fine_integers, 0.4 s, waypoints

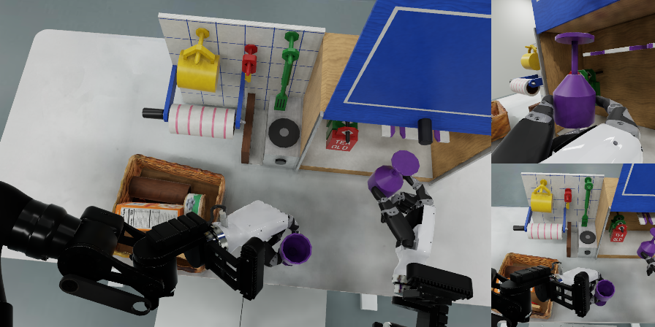R 382 -222 152, 72 66 23, 69 -71 -12, 47, tips -3 133 204, -1 182 211, -20 118 166, -41 124 160, -62 131 156. L 250 -82 83, -32 -70 -63, 91 -42 0, 6, tips 14 126 199, 15 154 214, 27 115 170, 49 119 164, 70 124 158. Camera 176 0 757, 32 3 -95, 13 -99 1
38199,-22152,15221,-15448,-4953,-18607,4686,-345,13342,20361,-118,18244,21064,-1951,11808,16631,-4118,12353,16038,-6250,13108,15603,25031,-8151,8281,20902,13426,-9900,571,1353,12633,19859,1461,15431,21387,2690,11535,16987,4874,11947,16381,7025,12438,15766

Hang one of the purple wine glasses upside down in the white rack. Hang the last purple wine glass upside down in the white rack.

39636,-21990,14687,-15465,-5247,-18947,0,-344,13336,20365,-119,18235,21066,-1947,11805,16617,-4117,12352,16032,-6250,13108,15603,25002,-8153,8281,20899,13424,-9899,0,1352,12627,19863,1461,15433,21388,2687,11533,16976,4874,11947,16381,7025,12438,15766
